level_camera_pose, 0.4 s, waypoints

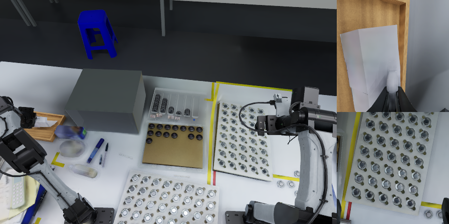R 364 638 372, -1 89 45, 100 1 -1, 98. L -718 841 562, -17 82 55, 10 -54 83, 8. Camera 943, -2 82 57, 100 2 0
R591660343499589545600501499098 L320710391483582555510446583008

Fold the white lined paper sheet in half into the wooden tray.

L320718391479587545514457589000
